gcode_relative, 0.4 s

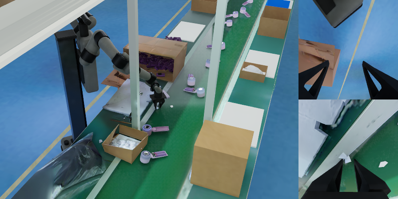R 399 -378 2, -1 0 -100, 100 -9 -1, 30. L 111 421 7, 0 1 -100, -82 57 0, 89. Base. Camera -431 -2119 1449, 33 74 -58, 92 -40 0

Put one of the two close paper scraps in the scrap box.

T1 G91 G1 X1.7 Y0.6 Z0.5 A0.2 B-0.4 C0.0 S20.4
